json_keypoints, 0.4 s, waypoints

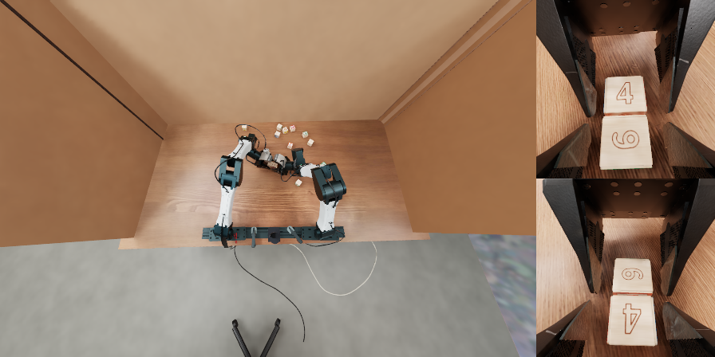R 408 -16 19, 25 79 -56, 95 -30 -1, 61. L 420 14 18, -27 -77 -57, -94 35 -2, 60. Camera 27 36 906, 32 -1 -95, -1 -100 1
{"right": {"points": [378.0, -110.5, 86.2, 369.3, -3.7, 18.9, 446.1, -28.1, 18.4]}, "left": {"points": [453.4, 107.0, 86.3, 382.8, 28.0, 17.0, 458.1, 0.2, 18.5]}}

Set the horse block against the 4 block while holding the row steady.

{"right": {"points": [374.6, -117.1, 126.7, 373.0, -8.3, 61.7, 450.4, -34.1, 68.1]}, "left": {"points": [453.0, 107.2, 86.3, 381.9, 28.4, 16.9, 459.0, 0.1, 18.6]}}
